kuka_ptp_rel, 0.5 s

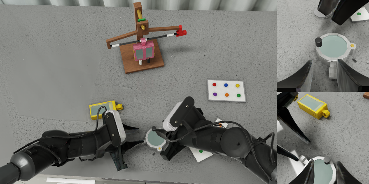R joints 36 75 -39 61 21 -65, 229 -32 80, 36 67 -65, 82 -56 -12, 26. L joints -31 75 -27 81 -31 -53, 214 48 44, 34 -75 -56, -93 -37 -6, 30. Camera -1 -5 715, 46 7 -88, 6 -100 -4

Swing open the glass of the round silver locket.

R: PTP_REL {A1 1.72, A2 6.92, A3 -4.09, A4 -4.79, A5 1.17, A6 0.18}
R: GRIP(25.1)
L: PTP_REL {A1 1.00, A2 0.51, A3 -0.13, A4 0.97, A5 -1.39, A6 -0.32}
L: GRIP(29.4)
